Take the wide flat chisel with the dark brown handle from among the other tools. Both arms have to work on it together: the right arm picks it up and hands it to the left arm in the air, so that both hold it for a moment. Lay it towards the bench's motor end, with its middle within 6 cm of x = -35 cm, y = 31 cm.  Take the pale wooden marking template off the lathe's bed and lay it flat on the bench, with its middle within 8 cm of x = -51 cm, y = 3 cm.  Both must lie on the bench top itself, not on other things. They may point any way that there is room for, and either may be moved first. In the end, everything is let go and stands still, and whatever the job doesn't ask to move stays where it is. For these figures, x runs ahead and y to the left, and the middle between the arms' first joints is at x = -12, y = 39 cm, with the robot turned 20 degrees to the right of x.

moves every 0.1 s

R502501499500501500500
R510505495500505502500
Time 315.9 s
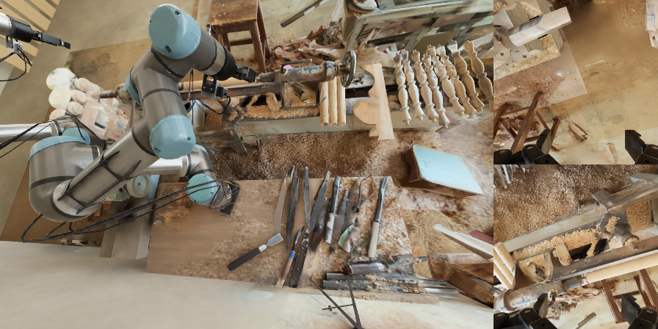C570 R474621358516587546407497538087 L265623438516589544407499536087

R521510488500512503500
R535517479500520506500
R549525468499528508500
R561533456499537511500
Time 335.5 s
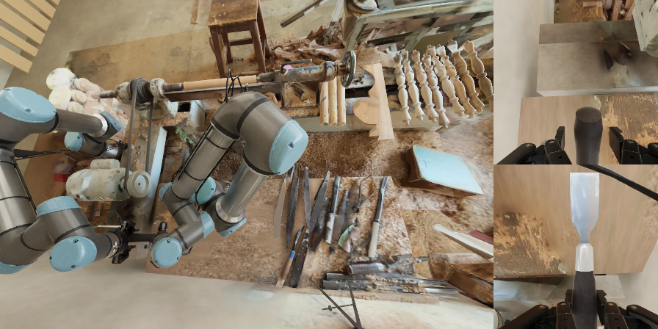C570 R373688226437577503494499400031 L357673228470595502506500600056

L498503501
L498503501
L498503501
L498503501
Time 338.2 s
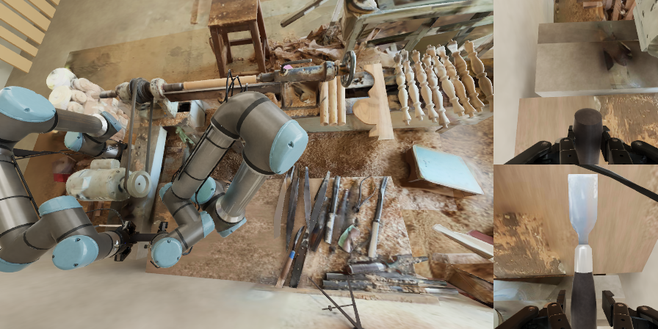C570 R373688227436577503494499400048 L356674228470595502505500600031

R508490499501500500539
R511485499501500500524
R513482499501500500516
R515482498500495496517 L500507500500494496490
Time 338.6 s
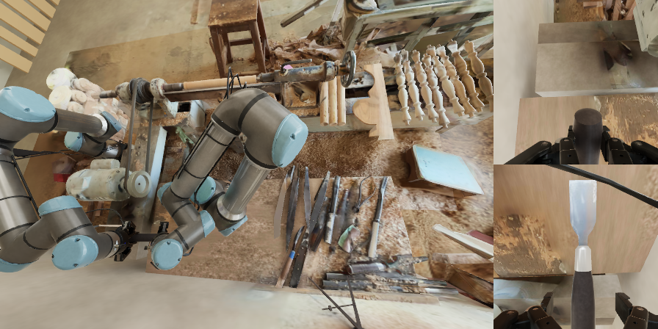C570 R375686226437577504494500400077 L356674228470595502505500600031

R516482498500489493510 L500513500500488491490
R512486498500489493500 L499513501500488491490
R513487498500486491500 L499517501501484489490
R514488497500484490500 L499519502501481487490
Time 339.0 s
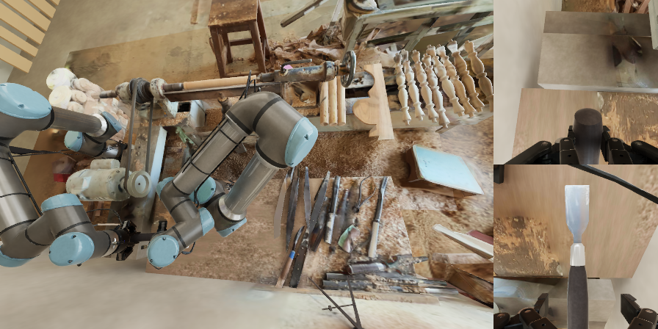C570 R379682226442581499503500400087 L357677228477597499495500600031

R512490497500487491500 L499516501501484490490
R514491496500485490500 L499518502502482488490
R515491496501483489500 L499520502502481487490
R513493496501486491500 L499517502502484490490
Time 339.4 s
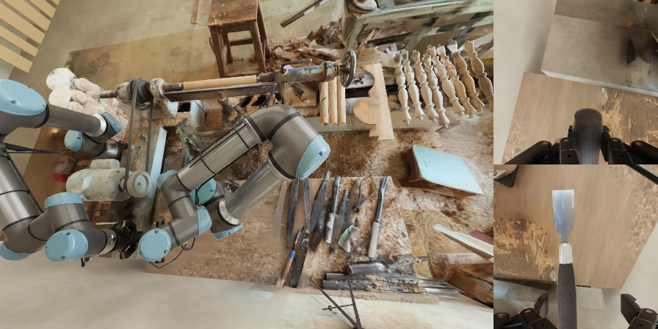C570 R382680225448585493514500401087 L357680228486599498482500598031

R515493495501485490500 L499519502503482489490
R516494494502483490500 L499520502504480488490
R513495495502486492500 L499516502503484490490
R515496495502485491500 L499518502504482489490
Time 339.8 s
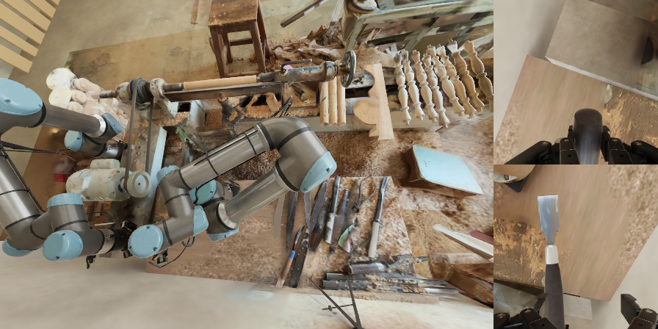C570 R386679224458590488528500404087 L356685228497600499466500594031

R517496495503483490500 L500520503505480489490
R514497496502486492500 L500516502504483491490
R516497495503485491500 L500518503505481491490
R517497495504483490500 L500520503505479490490
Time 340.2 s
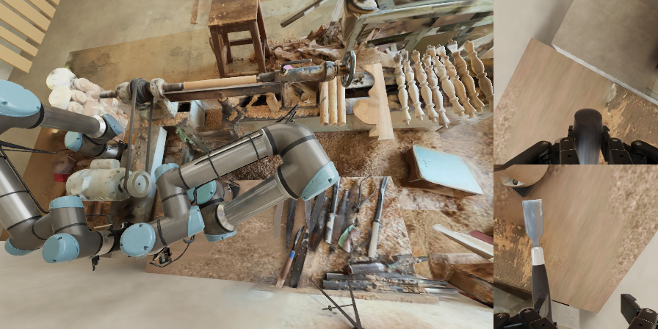C570 R389678223465593486538500408087 L357689228504600502454500589031

R514498496504486492500 L500516503505483492490
R516498496505485491500 L500519503505480492490
R517499496505483490500 L500521503506478492490
R514499496504486492500 L500518503505482494490
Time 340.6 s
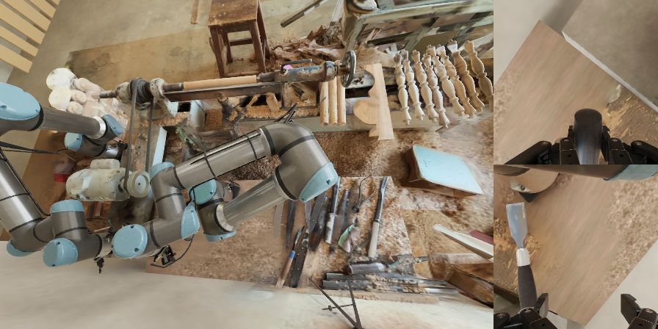C570 R394678222475596485551500414087 L357693229511599508438500578031

R516499496505485491500 L500520503506479494490
R518499496506483491500 L500522504507477494490
R515499497505486492500 L500519504506481495490
R517499498506484492500 L500519503506478495490
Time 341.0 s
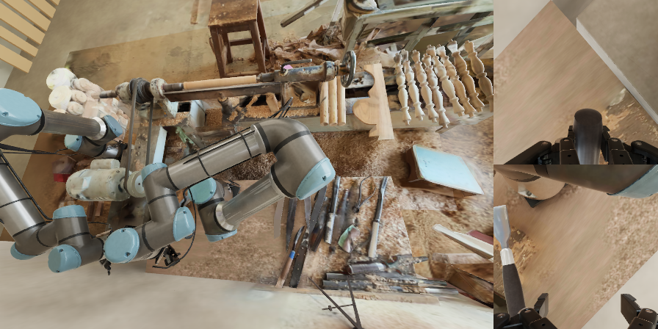C570 R397678221483598487560500420087 L357697229513598514427500568031

R518499498507483491500 L501520503506476495490
R514499498506486493500 L501517503505480497490
R516499499507485493500 L501519503506478497490
R517498499508483492500 L501520504506476497490
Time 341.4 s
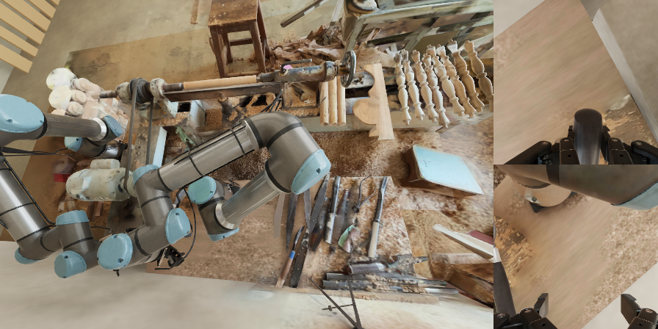C570 R401678221491599490570499428087 L357701230513597521416500554031

R514499500507486494500 L501517503505480498490
R516498500508484494500 L501519504505478498490
R517498500508483494500 L501520504506476498490
R514499500506486495500 L501517503505480498490
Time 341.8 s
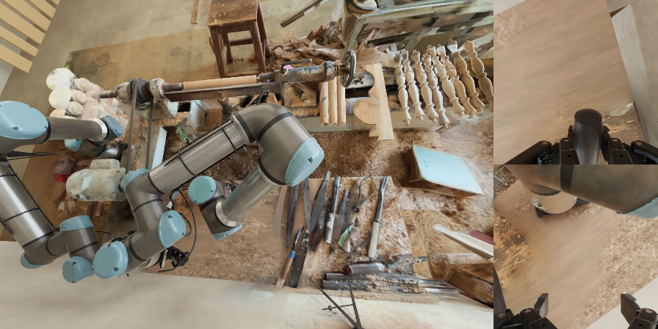C570 R405678221497600496578500438087 L357705230511596527407500537031

R516498500505484496500 L501519504505478499490
R517498501503483498500 L501520504505477499490
R514499501502486499500 L501517503504481499490
R516498501501485500500 L501519503505481499490
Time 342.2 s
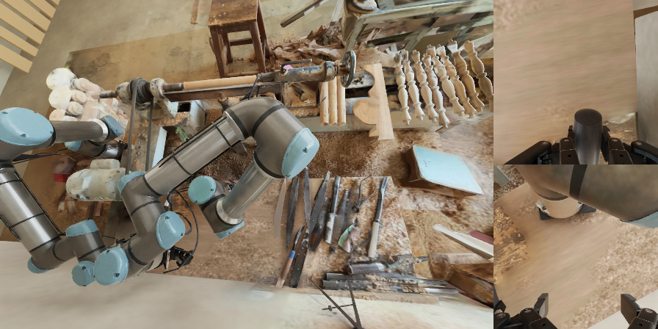C570 R409677221501600500587499450087 L358709231506594532402500518031

R517498501500483500500 L501520503505480499490
R514498500500486500500 L501517503504484500490
R515498500500484500500 L501519503504485500490
R517498500500483500500 L500521503503487500490
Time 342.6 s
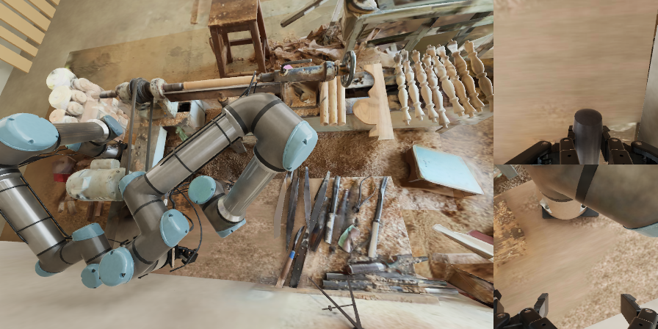C570 R413677221501600500592499461087 L358713231502593536400500504031

R514498500500486500500 L500517503503490500490
R516498500500484500500 L500519503502493500490
R517498500500483500500 L500520502501496500490
R514498500500486500500 L500517502
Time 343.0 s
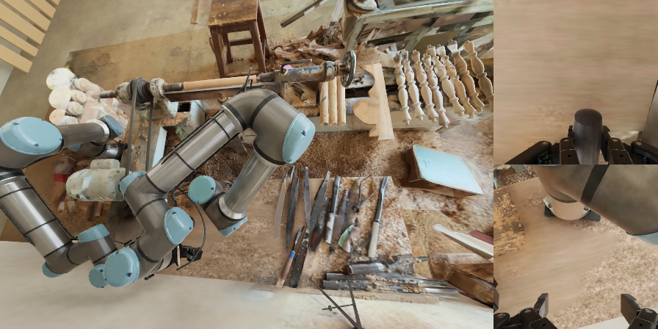C570 R417677221501600500596499474087 L358717231499593537400501497031

R516498500500489500500 L500514502
R518497501499491500500 L499512503
R520497501499493500500 L499510503
R522497501499493500500 L499509503
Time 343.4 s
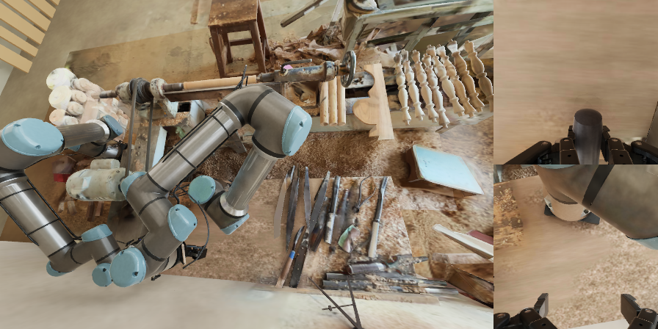C570 R421676222501600500598499482087 L358720231499593537400501497031

R524497501500494500500 L500508502
R524497501500494500500 L500508502
R525497501500494500500 L500508502
R525497501500494500500 L500508502
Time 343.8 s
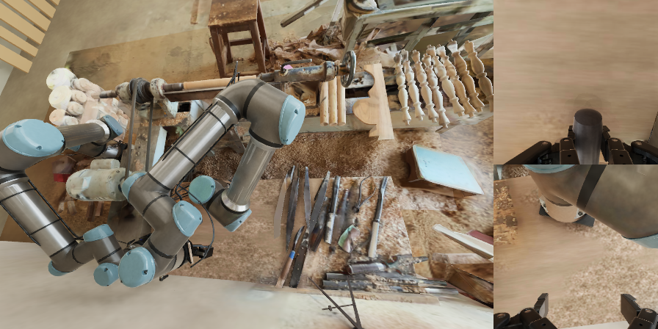C570 R427676222501600500599499487087 L358721231499593537400501497031

R519497501500496500500 L499506503
R519497502500496500500 L499505503501500501519
R519497503500496500500 L499504503501500501519
R521497504500495500500 L499504503501500501519
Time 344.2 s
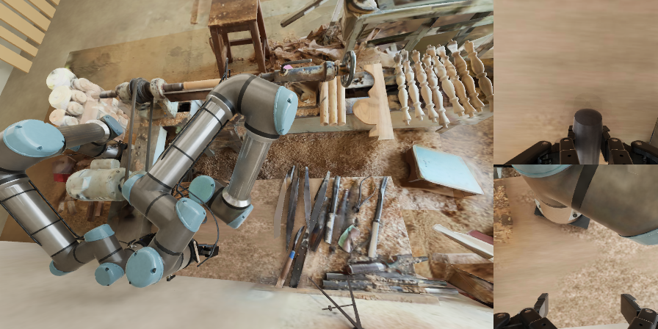C570 R432675223501600500600499490087 L358722231499593537400500497033

R522497505500494501500 L499503503501500500519
R523497506499494501500 L500502502501500500515
R524497506499494500500 L500502502
R524497507499494500500 L500502501
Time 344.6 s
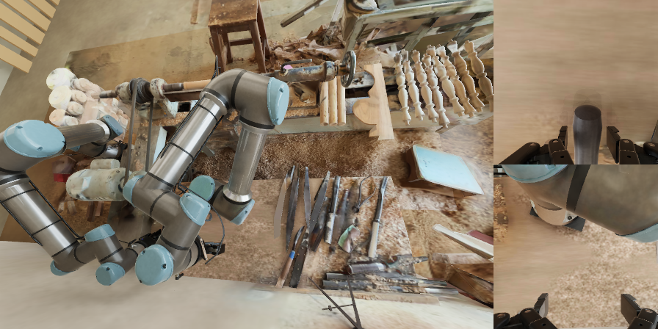C570 R437675224501600500600499495087 L358722232499593537400500497050

R523497507500494500500
R519498505500496500500
R516493505500496500500 L500494500
R514489505500496500500 L500487500
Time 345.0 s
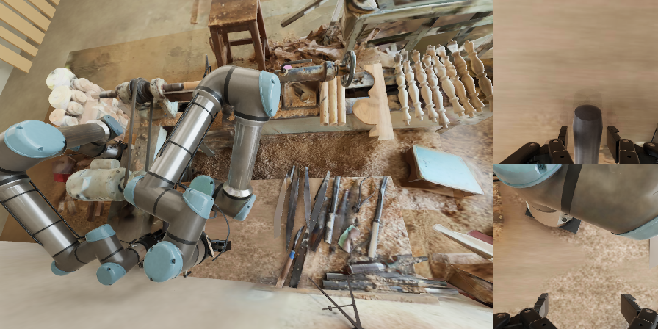C570 R442674226501600500600499499087 L358723232499592538400500497050

R514485505500495500500 L500481499
R514483505500494500500 L500475498
R514482505500494500500 L501472497
R514481506500494500500 L500472498
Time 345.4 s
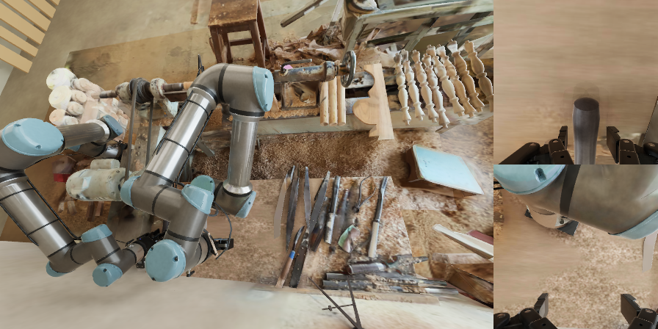C570 R445671227501600500600499503087 L358719232499592538400500497050

R514481506500494500500 L500472498
R514480506500494500500 L500471498
R512484505500496500500 L501476498
R508489503 L501482497
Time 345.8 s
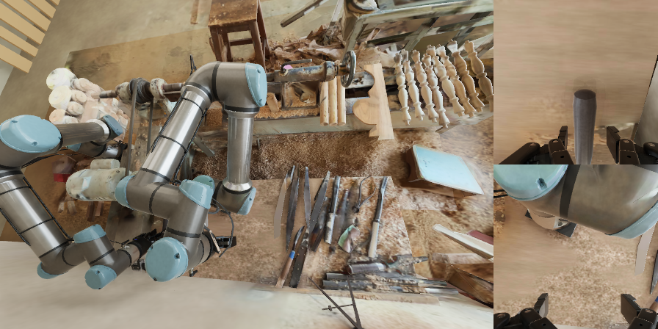C570 R448666228501600500600499508087 L358713232499592538400500497050

R505493502 L501488497
R502496501 L501492498
R501498500 L501494498
L500495498
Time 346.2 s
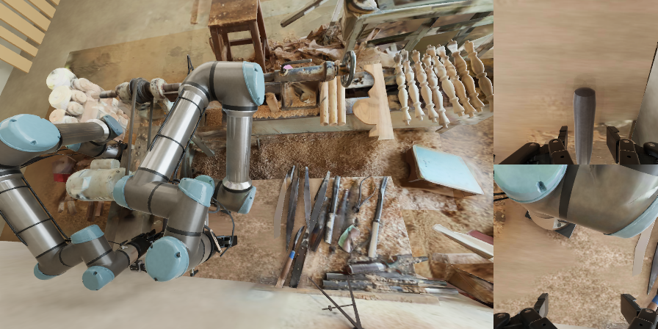C570 R449665229501600500600499509087 L358711232499592538400500497050

L500496498
L500497498
hold
hold
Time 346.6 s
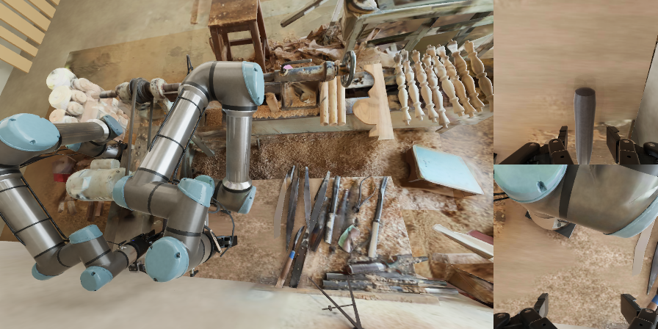C570 R449665229501600500600499509087 L358710232499593538400500497050

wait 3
R501499499500499500500
R503495497500496500500
R507488492500492500500
R513480487500487500500
R519473481500482500500
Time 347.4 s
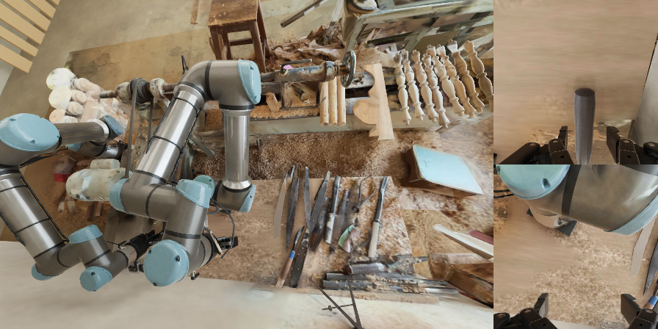C570 R451662227501600500599499514087 L358710231499593538400500497050

R527466475499477500500
R537460469499471500500
R549456464499467499500
R562454460499462499500
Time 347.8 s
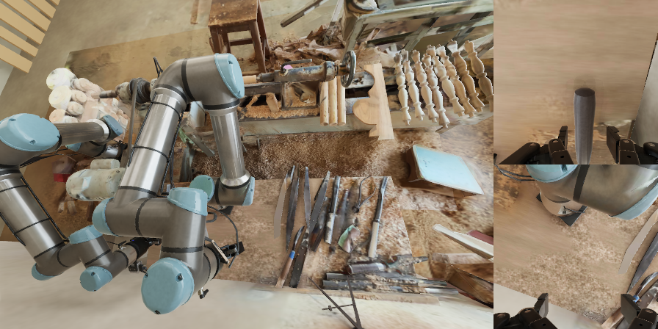C570 R459653220501600500593499536087 L358710231499593538400500497050

R578454457499458499500
R595456458499454499500
R614459462499451499500
R594471473500462500500
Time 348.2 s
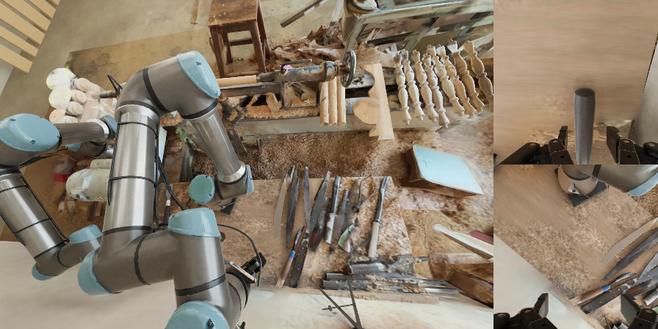C570 R479642211502600500574499567087 L358710232499593538400500497050

R609476481500460499500
R625482491500457499500
R603487496500465499500
R625492508500461499500
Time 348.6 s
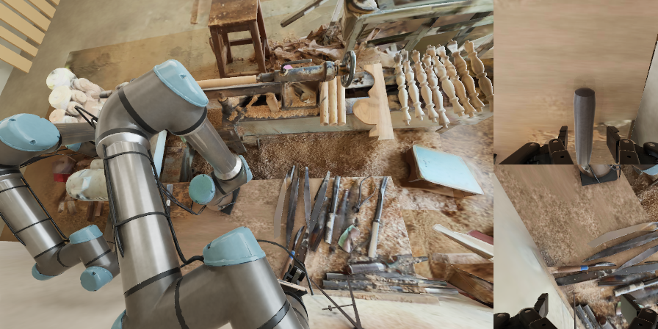C570 R506637207502600501548498587087 L358710232499593538400500497050

R644498525499457499500
R618500525499465499500
R638507545499460499500
R603507538500470500500
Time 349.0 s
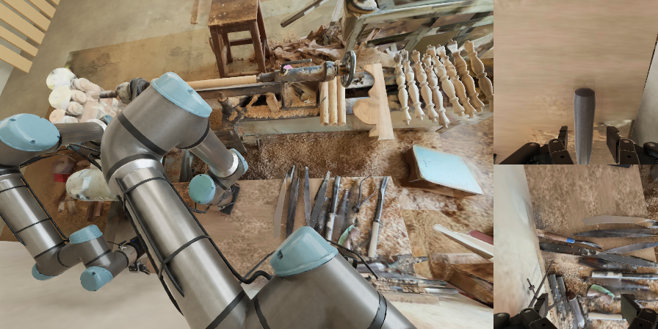C570 R536637213503600501519499598087 L358710232499593538400500497050

R624515561500464499500
R594513550500473500500
R616521577500466499500
R588518563500474499500
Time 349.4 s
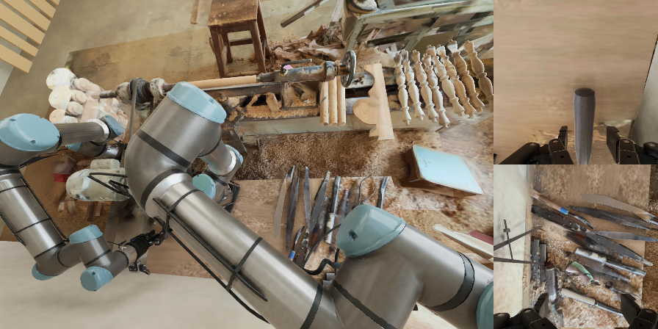C570 R562640227503600502492499600087 L358710232499593538400500497050

R608527594500467499500
R582522576500475499500
R598533609500468499500
R574527588500475500500
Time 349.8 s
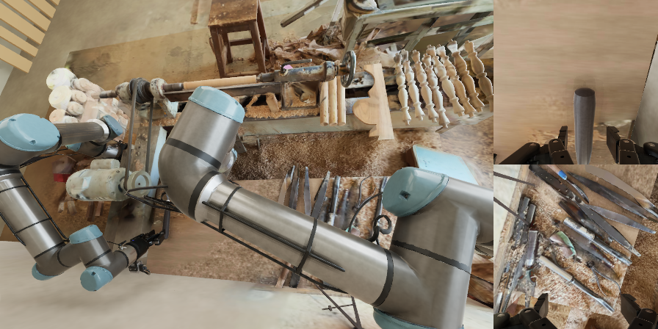C570 R582645244503600502472499596087 L358710232499593538400500497050

R585538622500468499500
R563530597500475500500
R571542630500469499500
R552533602500477500500
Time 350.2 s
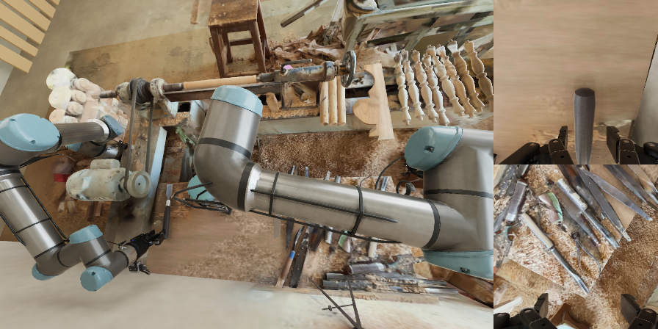C570 R600653270503600503450499587087 L358710232499593538400500497050

R555544635500471499500
R539535605500478500500
R539545636500473499500
R527535605500479499500
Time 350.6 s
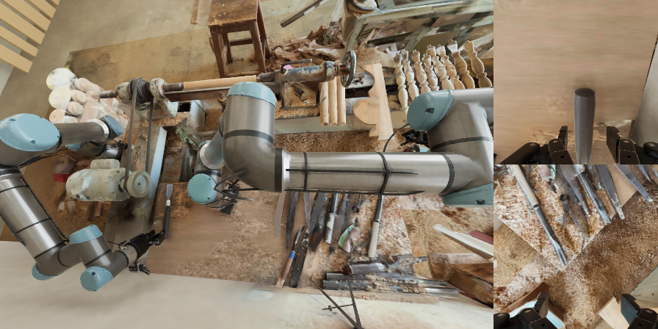C570 R612664302502600504431499572087 L358710232499593538400500497050

R524545632500475499500
R516535602500481500500
R511544626500477500500
R506534596500482500500
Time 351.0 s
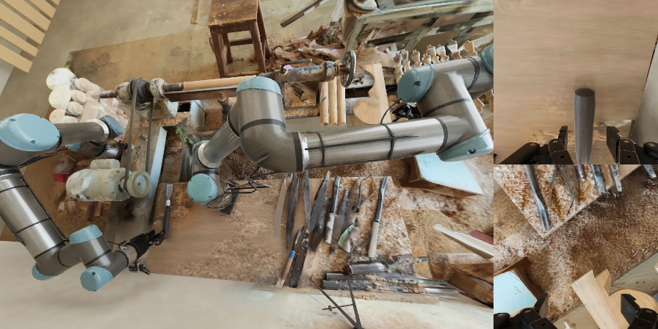C570 R617673329502600504419499559087 L358710232499593538400500497050

R501542615500479500500
R495547625501477499500
R494538602501482499500
R489540605501481499500
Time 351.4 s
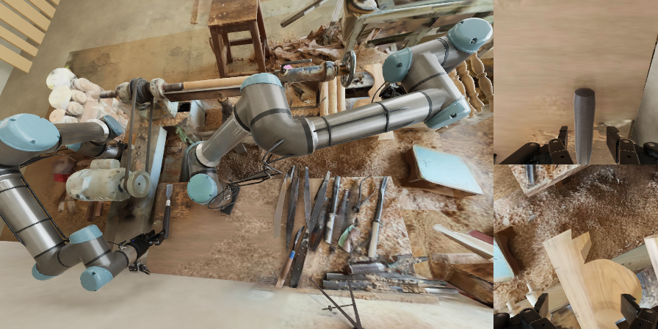C570 R616683356502600505410499544087 L358710232499593538400500497050

R485537597500483500500
R484534588500484500500
R485527570500488500500
R489519547500492500500
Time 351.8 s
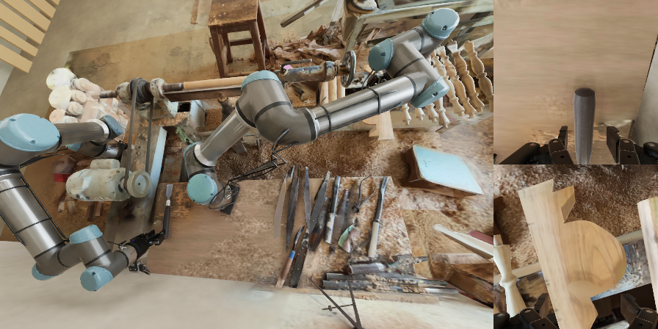C570 R613691377501600505405500532087 L358710232499593538400500497050

R493512528500495500500
R496506515
R498503507
R499502504
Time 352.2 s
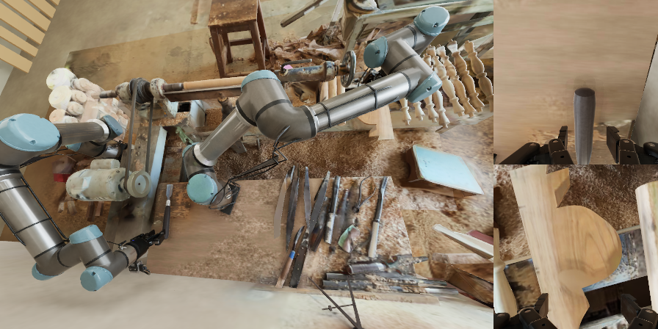C570 R611693382501600505404500529087 L358710232499593538400500497050

R500501502
hold
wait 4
R503504500
R507509501
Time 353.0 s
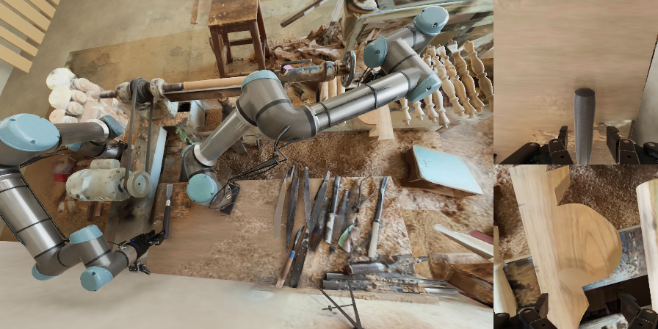C570 R611694382501600505404500529087 L358710232499593538400500497050

R511513501
R514516502
R516517502
R517518502
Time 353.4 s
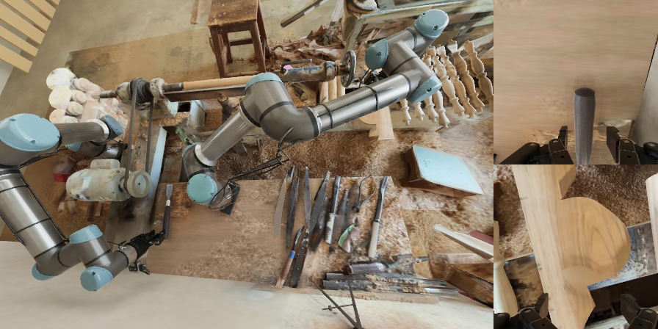C570 R614697383501600505404500529087 L358710232499593538400500497050

R516517501500501500500
R513519501
R510520500
R508522500
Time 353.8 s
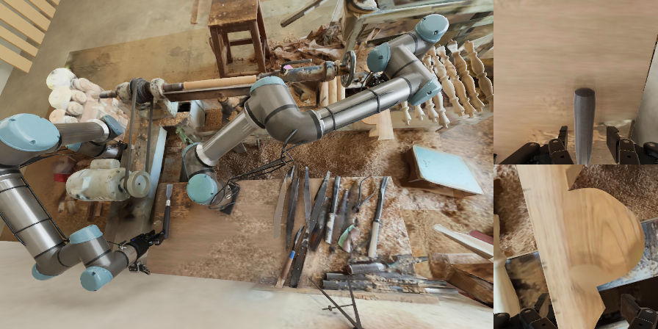C570 R617702384501600505404499529087 L358710232499593538400500497050

R506522499
R504521499
R502519499
R501518498
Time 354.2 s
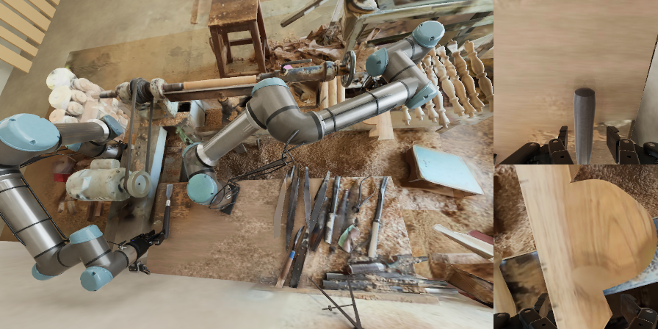C570 R618706384501600505404500529087 L358710232499593538400500497050

R501515498
R501513498
R501509498
R501506499
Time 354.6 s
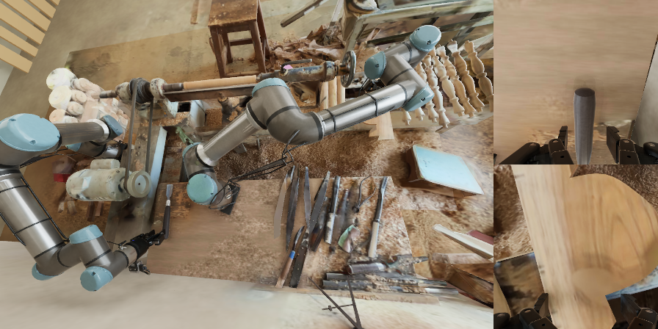C570 R618709384501600505404500529087 L358710232499593538400500497050

R500503499500501500460
R500502499500501500460
R500502499500501500460
hold
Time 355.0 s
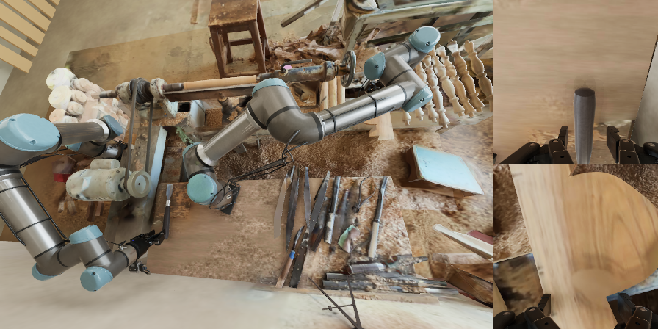C570 R618710384501600505404500530081 L358710232499593538400500497050

R500500499500500500460
R500500499500500500460
R500500499500500500460
R500500499500500500460
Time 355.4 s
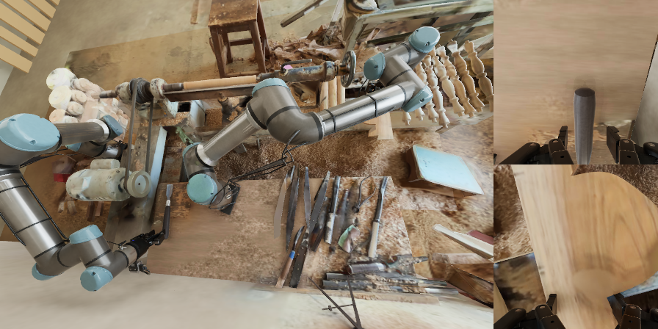C570 R618710384501600505405500530067 L358710232499593538400500497050

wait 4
R498494499
R496488499
R495482499
R494477499
R494473500
R493473500
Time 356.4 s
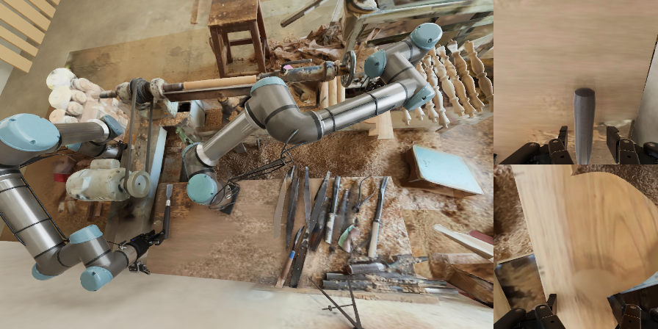C570 R617706383501600505405499530067 L358710232499593538400500497050

R493473501
R492472501
R494477501
R494478501
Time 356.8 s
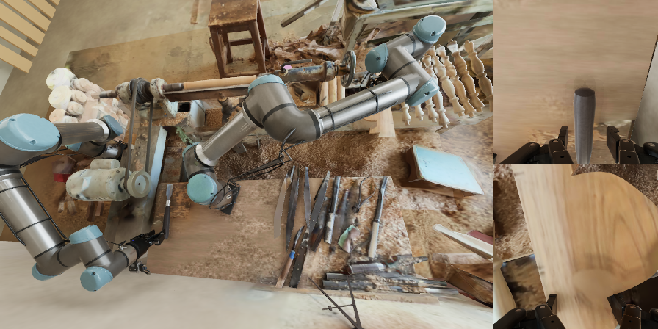C570 R616701383501600505405499530067 L358710232499593538400500497050

R495479501
R496483501
R497487501
R499490501
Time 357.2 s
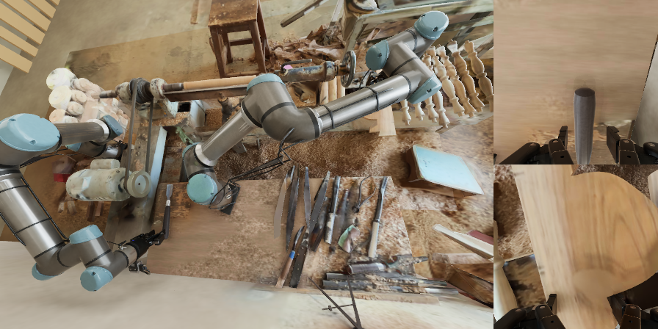C570 R615698383501600505405499530067 L358710232499593538400500497050

R499492501
R500494501
R500494501
R500495501
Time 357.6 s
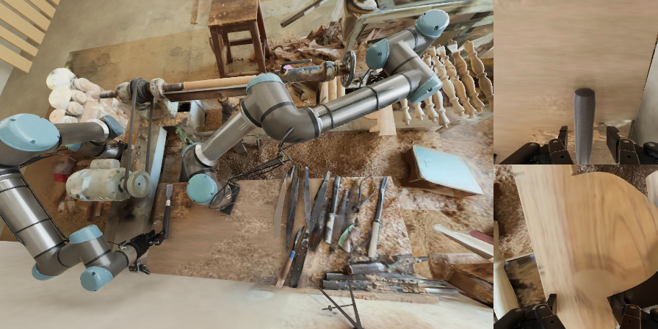C570 R614697383501600505405499530067 L358710232499593538400500497050

R500496501
R500498501
hold
hold
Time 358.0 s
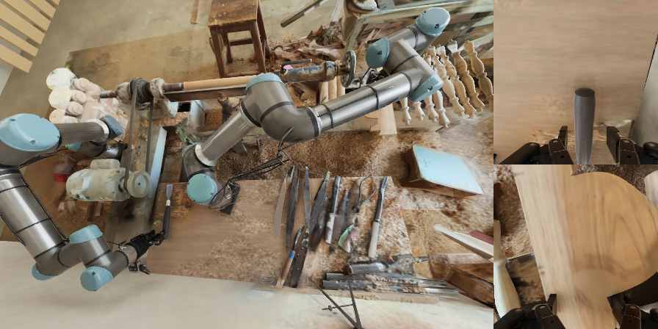C570 R614696384502600505405500530067 L358710232499593538400500497050

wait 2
R501499495
R503494482500502500490
R506485462500505500490
R509475435500508500490
R510464408500512500490
R506455382500516500490
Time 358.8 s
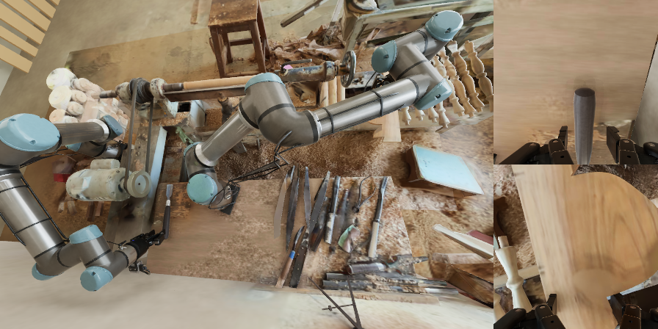C570 R616690371502600505406500535067 L358710232499593538400500497050

R504463401500513500490
R496458384500515500490
R486454367500518500490
R486463391500515500490
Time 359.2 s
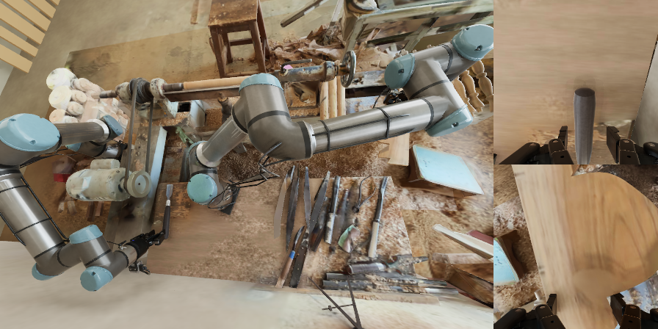C570 R617681347503600505411500545067 L358710232499593538400500497050

R473458371500518500490
R476470405500514500490
R461466383500517500490
R443463366499521500490
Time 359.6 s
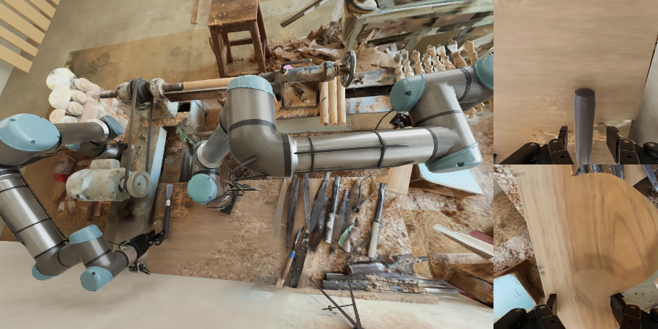C570 R611671316503600505419500558067 L358710232499593538400500497050

R449470388500517500490
R430469375499521500490
R444479409500516500490
R424479397500519500490
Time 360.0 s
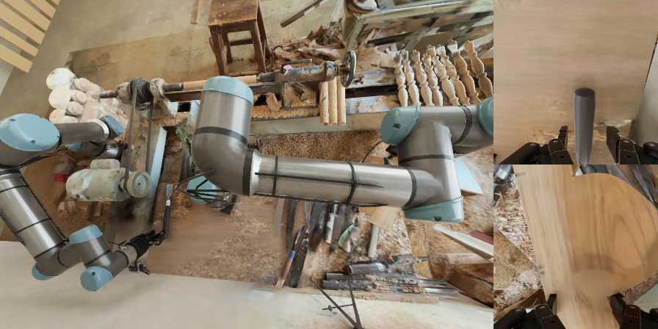C570 R599663290504600504428501569066 L358710232499593538400500497050

R403482390500523500490
R417487411500519500490
R398491408500522500490
R422496436500516500490
